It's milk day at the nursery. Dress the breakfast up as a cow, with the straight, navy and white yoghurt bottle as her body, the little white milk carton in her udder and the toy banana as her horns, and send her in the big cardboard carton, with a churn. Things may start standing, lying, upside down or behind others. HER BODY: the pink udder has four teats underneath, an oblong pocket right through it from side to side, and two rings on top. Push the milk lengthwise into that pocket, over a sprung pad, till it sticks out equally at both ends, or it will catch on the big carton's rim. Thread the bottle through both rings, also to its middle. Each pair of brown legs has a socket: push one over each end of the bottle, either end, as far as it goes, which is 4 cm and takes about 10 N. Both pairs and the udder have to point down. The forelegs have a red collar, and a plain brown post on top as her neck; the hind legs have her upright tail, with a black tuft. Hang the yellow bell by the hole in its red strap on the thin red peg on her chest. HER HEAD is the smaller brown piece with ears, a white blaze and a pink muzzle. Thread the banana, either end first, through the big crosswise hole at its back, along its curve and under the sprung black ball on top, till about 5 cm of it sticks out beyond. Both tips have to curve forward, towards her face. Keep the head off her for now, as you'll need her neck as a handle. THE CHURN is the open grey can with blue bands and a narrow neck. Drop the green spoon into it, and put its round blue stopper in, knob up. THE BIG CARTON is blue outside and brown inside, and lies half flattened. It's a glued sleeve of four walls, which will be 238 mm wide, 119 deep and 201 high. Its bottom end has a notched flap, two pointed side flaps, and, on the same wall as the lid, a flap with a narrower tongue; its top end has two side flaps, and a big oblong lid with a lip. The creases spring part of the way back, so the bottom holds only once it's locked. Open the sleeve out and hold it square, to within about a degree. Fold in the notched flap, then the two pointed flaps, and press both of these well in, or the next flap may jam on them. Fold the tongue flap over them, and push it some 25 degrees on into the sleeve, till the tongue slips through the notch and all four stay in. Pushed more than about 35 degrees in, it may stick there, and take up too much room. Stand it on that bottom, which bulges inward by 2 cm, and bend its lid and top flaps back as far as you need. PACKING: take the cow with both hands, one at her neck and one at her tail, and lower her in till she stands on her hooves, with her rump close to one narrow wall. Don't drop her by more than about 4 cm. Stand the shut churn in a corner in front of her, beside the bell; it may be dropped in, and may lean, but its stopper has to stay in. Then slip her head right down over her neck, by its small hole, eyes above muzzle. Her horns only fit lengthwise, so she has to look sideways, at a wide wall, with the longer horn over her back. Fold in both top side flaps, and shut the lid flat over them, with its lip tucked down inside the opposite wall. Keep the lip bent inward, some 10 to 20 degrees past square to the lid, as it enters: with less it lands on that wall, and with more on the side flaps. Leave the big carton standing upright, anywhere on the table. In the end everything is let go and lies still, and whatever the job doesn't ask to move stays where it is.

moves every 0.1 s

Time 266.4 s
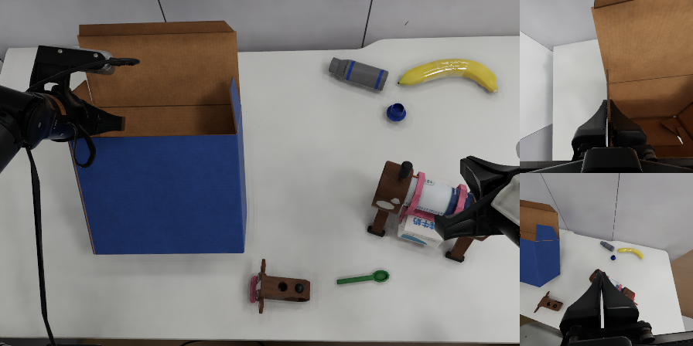C566 R554636313476556579596500529000 L424662350490587548599514497003

R500498500 L516473516521511495498
R500498500 L516474517522509494498
R501498500 L516474518523508493498
R501498500 L519475518523506491498
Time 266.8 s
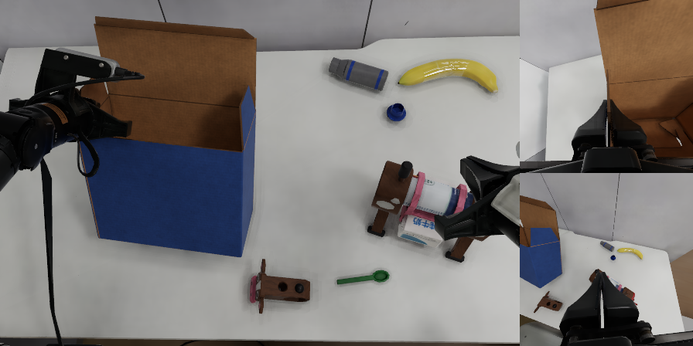C566 R554636313476556580596500529000 L431659353502577564598511484003

R500498500 L522475517522506489498
R500498500 L529486513517505488498
R500498500 L534496509511504488498
R501498500 L528498506507501490498
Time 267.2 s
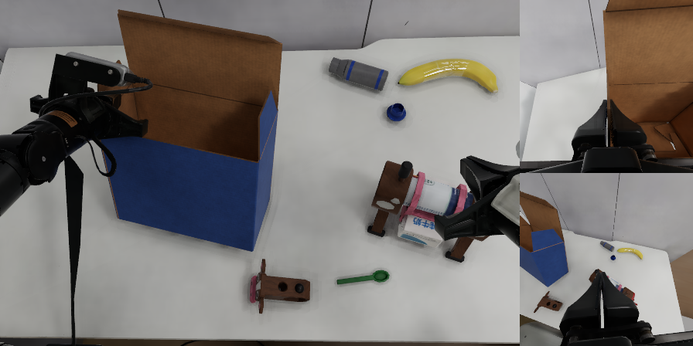C566 R554636313476556580596500529000 L439657356514565575598503478003

R501498500 L511486513511497494498
R501498500 L497475520515494497498
R500498500 L494475518514494498498
R500498500 L496482513513493499498
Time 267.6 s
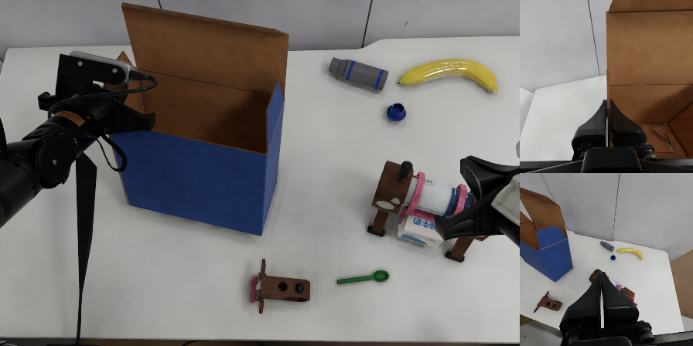C566 R554636313476556580596499530000 L441656359514558580598502481003

R500498500 L498489506511491499498
R501498500 L508491506512490498498
R501498500 L515490508512490497498
R500498500 L517489509512492497498
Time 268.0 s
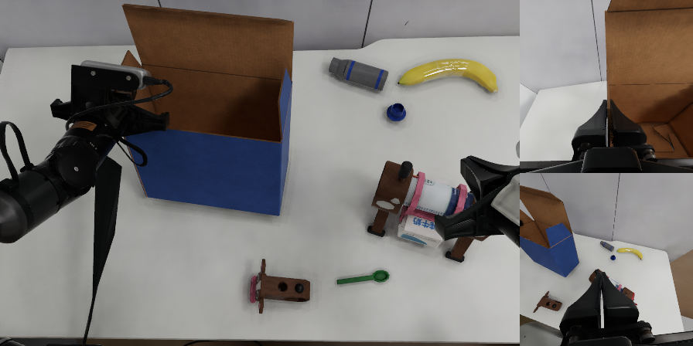C566 R554636313476556580596499530000 L444656360508550586599502490003

R500498500 L514489508510494497498
R500498500 L511490506509495497498
R500498500 L510491505509495497498
R500498500 L508492504509496497498
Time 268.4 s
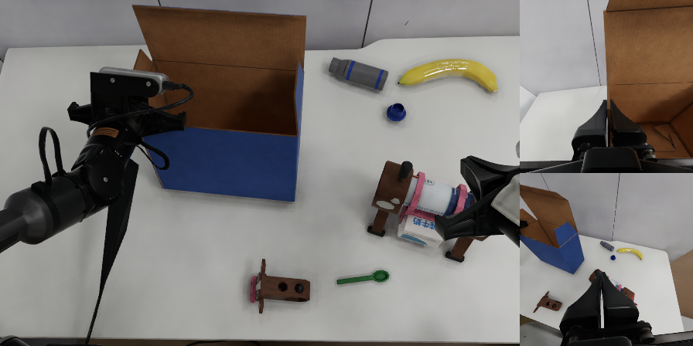C566 R554636313476556580596499530000 L448657361505543590600503493003

R500498500 L507492503508496497498
R500498500 L505492503506497496498
R500498500 L504494503506498497498
L503497503506499497498
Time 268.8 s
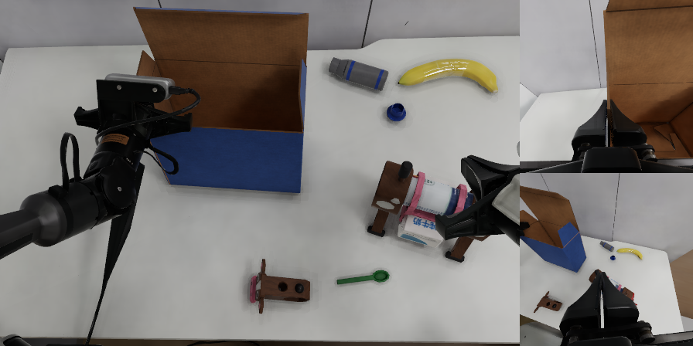C566 R554635313476555580596499529000 L449657361503538592600502496003

L503497503507499497498
L502496503505499497498
L502496502503500497498
L502495502501500497498
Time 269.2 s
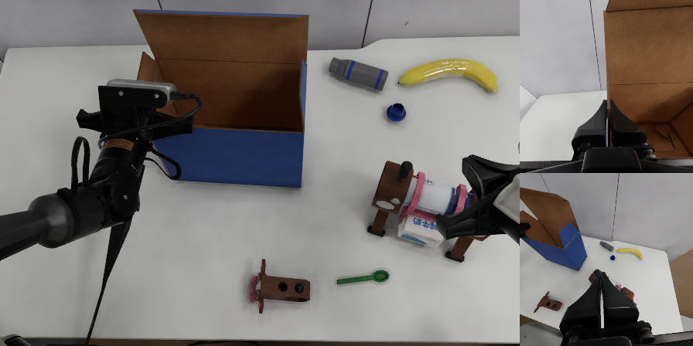C566 R554635313476556580596499529000 L449657361502534594600502497003

L502495502
L501495502
L501495502
L501495502
L502495502
L502495502
L501495502
L501495502
L501496502
L502496502
R485496502501494502500 L501496502
R470493504502489504500 L501495501
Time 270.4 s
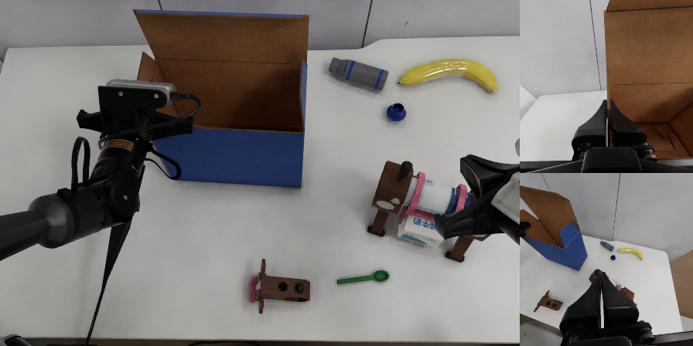C566 R552635314474556579595499532000 L449657361502534594600501497003

R463491505503486506500 L501495501
R458487507504485509500 L501496501501500498498
R456484508505485509500 L501496501
R456483509505486510500 L501495500
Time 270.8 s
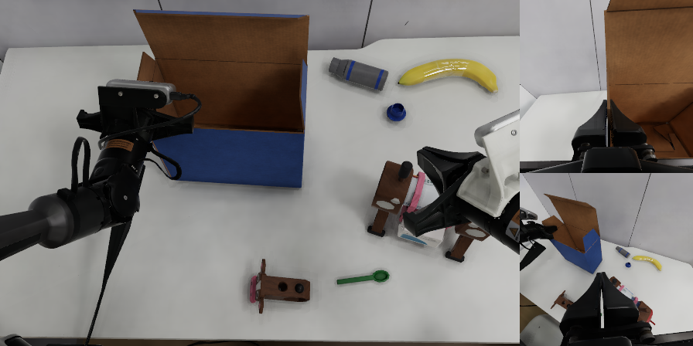C566 R539633316458552574588505547000 L450657361503534594600501497003

R457481512507488510500 L501496500502500498498
R457480514507489511500 L501496500
R457479515508490512500 L501495500
R470483511507493509500 L501495501
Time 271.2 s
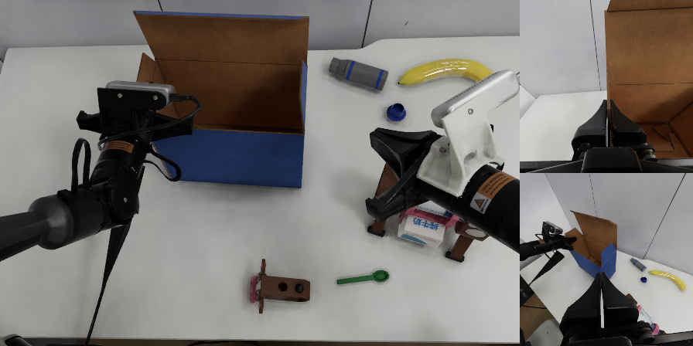C566 R526629320445545570581510557000 L449657361503534594600501497003

R473483515507496509500 L501495501
R472483521508499509500 L501495501
R468480527509500510500 L501495501
R478483521507501508500 L501495501
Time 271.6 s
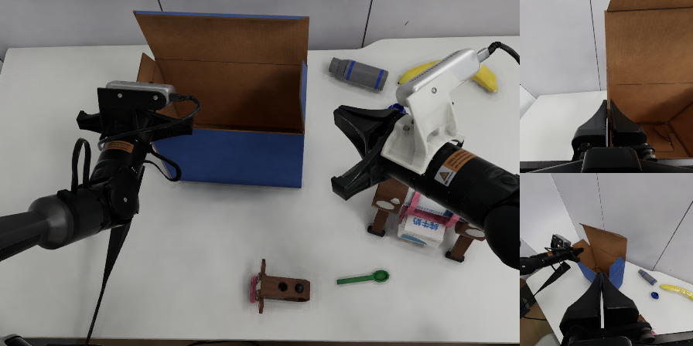C566 R515626327439536570578512562000 L449657361503534594600501497003

R480498518503500504500 L501495501
R480509515500499501500 L501496501
R491498521505504503500 L501496501
R505481526511510506500 L501496501
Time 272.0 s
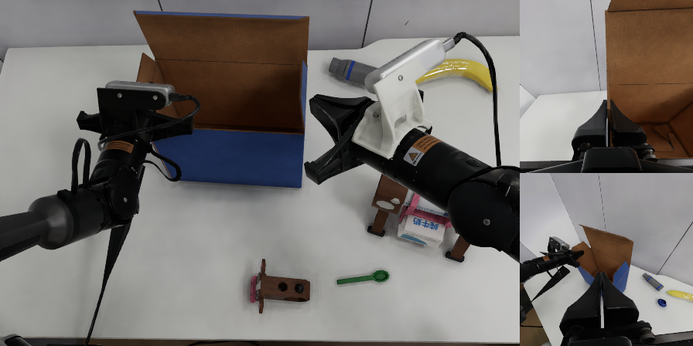C566 R509628332439534571578512561000 L449657361503534594600500497003

R511475521512510507500 L501496501
R503487518507508504500 L501496501
R493502517502506501500 L501496501
R493515525500510497500 L501496501
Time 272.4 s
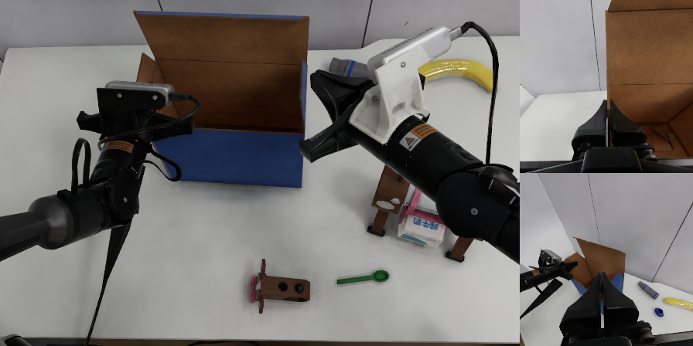C566 R509626338443527578582511556000 L449657361503534594600500497003

R496521531501514495500 L501496501
R502520532501516494500 L501496500
R496519532502514495500 L501497500
R489517532504511496500 L500497501
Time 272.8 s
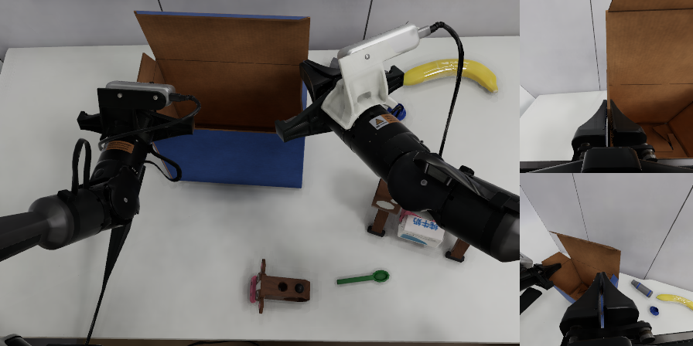C566 R507633347455530584589506546000 L450657361503534594600500497003

R483517532505510496500 L500497501
R480512532506507498500 L500497501
R477507532507505499500 L500497501
R480502527507503500500 L500497501
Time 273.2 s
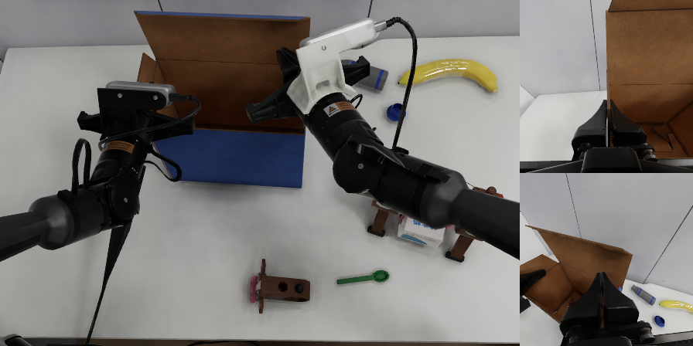C566 R499640359463528588592500539000 L450657360503534594600500497003

R489497528505502501500 L500497501
R499493531504501501500 L500497501
R504493534 L500497501
R507496536 L500497501
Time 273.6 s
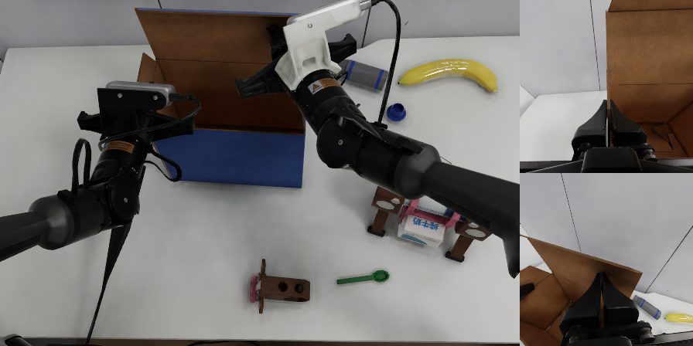C566 R497640369463525590592500538000 L450657361503534594600500497003

R505500533 L500498500
R505503531 L500498500
R505502520 L500498501
R504500510 L500498500
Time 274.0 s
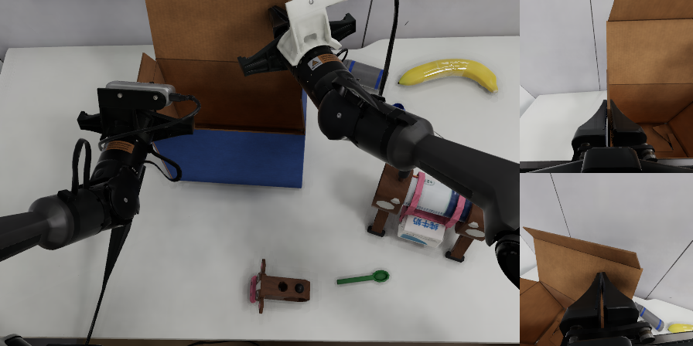C566 R497641377463525589592500538000 L450657361503534594600500497003

R509495492 L500498500
R515491478 L500498501
R509489472499498500500 L500498501
R500486472500495501500 L500498500
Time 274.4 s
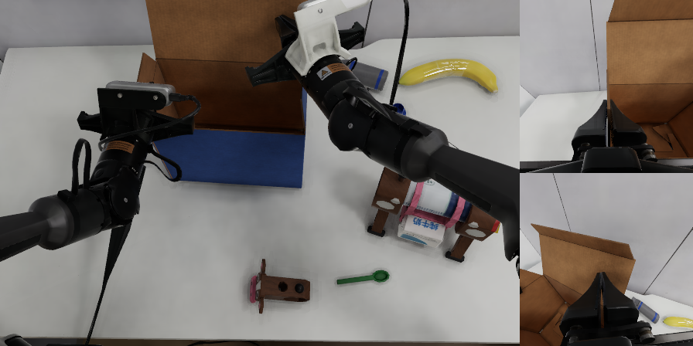C566 R499640372462526589592500540000 L450657360503534594600500497003

R484487475498489502500 L500498500
R472491477495485501500 L500498501
R466496476492482499500 L500498500
R465496475492481498500 L500498500
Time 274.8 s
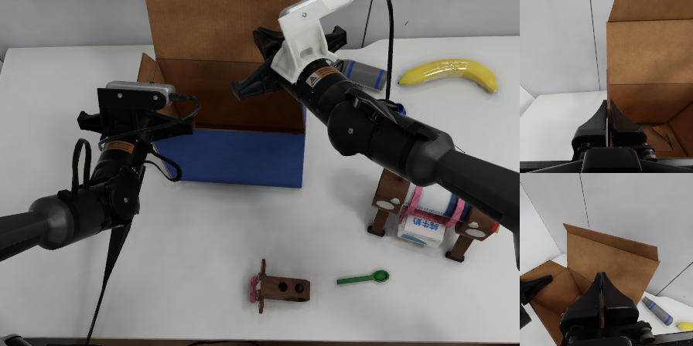C566 R490639365448531579584503554000 L450657360503534594600500497003

R471501475490483494500 L500498500
R477506475488486491500
R488511481488491488500 L499498501
R497510489491497489500 L499498501
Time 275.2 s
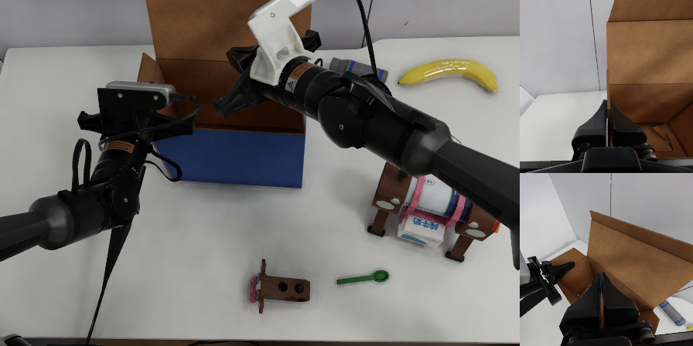C566 R483641358440546566575504566000 L450657360503534594600500497003

R506511493492501487500
R516509500494505485500
R523507504494509482500
R531501510497514483500
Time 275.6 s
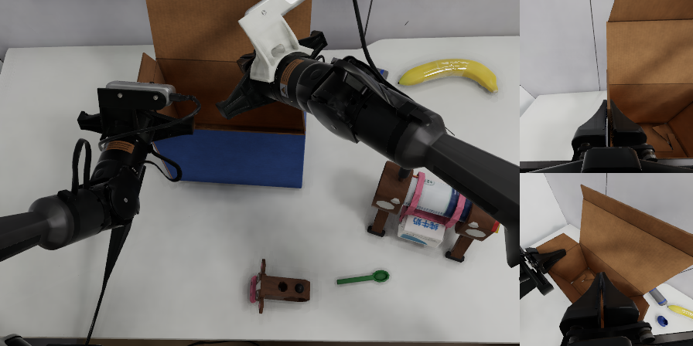C566 R488645357453560565579496561000 L450657360503534594600500497003

R535497513499516484500
R534495512502518486500
R532496510503518486500
R524505501502518486500 L500499500500499500516
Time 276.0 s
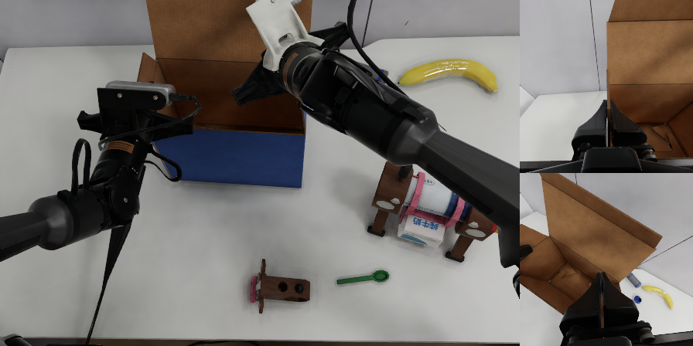C566 R498644361477566572587481545000 L450657361503533594600500497004

R516512495500516486500 L500499500500500500516
R509512493500511489500 L500500500500500500512
R505511492499507492500 L499503499
R503508493499505494500 L499504499
